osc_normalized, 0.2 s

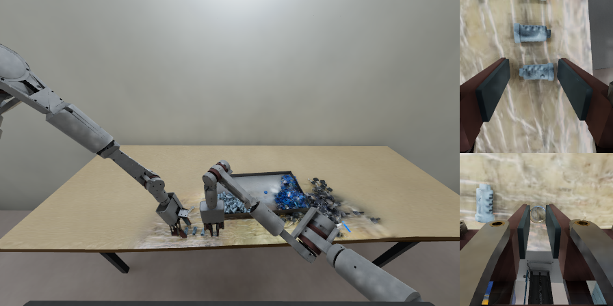R 447 63 15, 0 0 -100, 8 -100 0, 16. L 459 187 18, -2 -24 -97, -99 11 0, 48. Base. Head 0 36. Camera 109 0 679, 81 0 -59, 0 -100 0

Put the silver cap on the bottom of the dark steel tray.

[0.000, -0.011, 0.029, -0.005, 0.001, 0.001, 0.84, 0.010, 0.001, 0.074, 0.009, 0.004, 0.026, -0.26, 0.000, 0.000, 0.000, 0.000, 0.000]
